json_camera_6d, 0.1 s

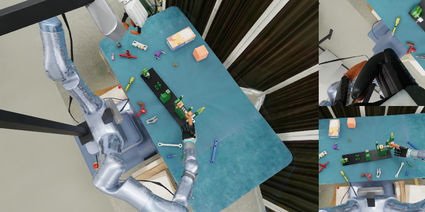R 174 71 900, 36 -93 -3, 27 7 96, 65, tips -43 83 126, -59 137 143, -43 77 79, -57 76 66, -73 78 56. L -144 -359 756, -53 52 67, 84 41 35, 13, tips 11 97 114, 35 116 139, 30 83 80, 44 81 69, 59 84 56. Camera 1051, 0 -24 -97
{"right": {"position": [0.174, 0.071, 0.900], "rotation": [0.893, 0.356, -0.275, 0.268, 0.070, 0.961], "gripper": 0.065, "thumb": [-0.043, 0.083, 0.126], "index": [-0.059, 0.137, 0.143], "middle": [-0.043, 0.077, 0.079], "ring": [-0.057, 0.076, 0.066], "little": [-0.073, 0.078, 0.056]}, "left": {"position": [-0.144, -0.359, 0.756], "rotation": [0.088, -0.753, 0.652, 0.843, 0.405, 0.354], "gripper": 0.013, "thumb": [0.011, 0.097, 0.114], "index": [0.035, 0.116, 0.139], "middle": [0.030, 0.083, 0.080], "ring": [0.044, 0.081, 0.069], "little": [0.059, 0.084, 0.056]}}

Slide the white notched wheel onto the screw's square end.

{"right": {"position": [0.176, 0.073, 0.899], "rotation": [0.891, 0.359, -0.278, 0.270, 0.073, 0.960], "gripper": 0.071, "thumb": [-0.043, 0.083, 0.126], "index": [-0.059, 0.136, 0.143], "middle": [-0.043, 0.077, 0.079], "ring": [-0.057, 0.076, 0.066], "little": [-0.073, 0.078, 0.056]}, "left": {"position": [-0.144, -0.359, 0.756], "rotation": [0.088, -0.753, 0.652, 0.842, 0.406, 0.355], "gripper": 0.018, "thumb": [0.011, 0.097, 0.114], "index": [0.035, 0.115, 0.139], "middle": [0.030, 0.083, 0.080], "ring": [0.044, 0.081, 0.069], "little": [0.059, 0.084, 0.056]}}
